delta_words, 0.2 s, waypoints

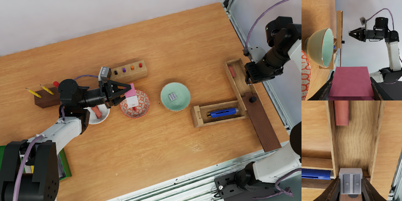R 364 641 285, 1 100 -3, 96 0 26, 23. L -76 624 240, 97 3 24, 1 -100 8, 36. Camera 759, 0 95 31, 100 0 0

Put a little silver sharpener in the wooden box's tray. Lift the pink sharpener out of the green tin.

R left 1 up 3 away 1 tipaway 1 close 11 L right 7 up 14 near 3 tipaway 3 cw 2 close 10
